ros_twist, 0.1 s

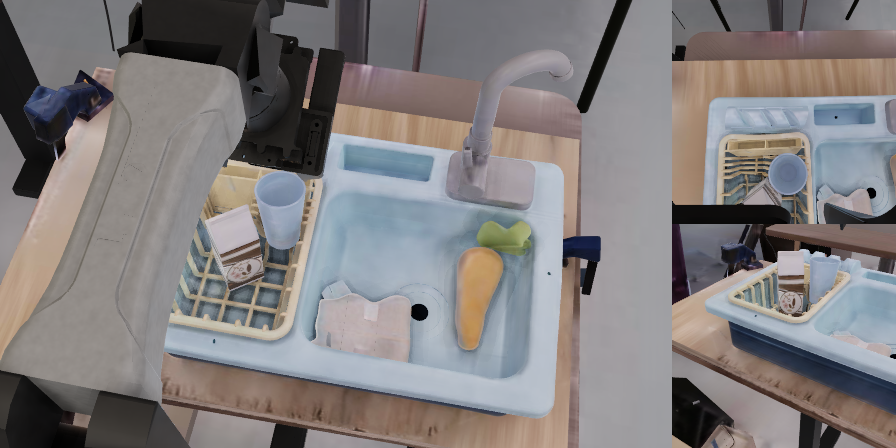R 408 -1 192, 49 0 -87, -1 -100 -1, 69. Camera 8 -143 786, 51 10 -85, 19 -98 0

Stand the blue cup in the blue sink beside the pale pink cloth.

twist: {linear: {x: 0.011, y: -0.003, z: -0.027}, angular: {x: 0.01, y: 0.12, z: 0.00}}
gripper: {position: 0.069}
